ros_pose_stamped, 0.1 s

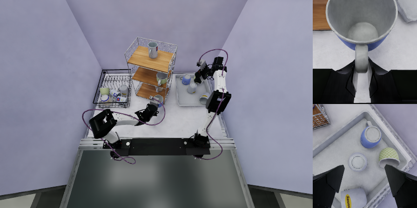R 516 -364 210, 59 51 -63, 74 -65 16, 91. L 268 4 104, 81 -38 -45, -41 -91 4, 15. Camera -181 -1 956, 50 0 -87, -1 -100 -1
right_pose: {position: {x: 0.5163, y: -0.3636, z: 0.2096}, orientation: {x: -0.808, y: -0.402, z: -0.417, w: 0.106}}
right_gripper: {position: 0.0908}
left_pose: {position: {x: 0.2676, y: 0.0044, z: 0.1035}, orientation: {x: 0.834, y: -0.169, z: 0.510, w: 0.125}}
left_gripper: {position: 0.0150}

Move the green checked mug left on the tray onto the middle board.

right_pose: {position: {x: 0.5428, y: -0.3830, z: 0.1923}, orientation: {x: -0.811, y: -0.379, z: -0.433, w: 0.103}}
right_gripper: {position: 0.0914}
left_pose: {position: {x: 0.2725, y: 0.0138, z: 0.0920}, orientation: {x: 0.843, y: -0.163, z: 0.505, w: 0.094}}
left_gripper: {position: 0.0000}
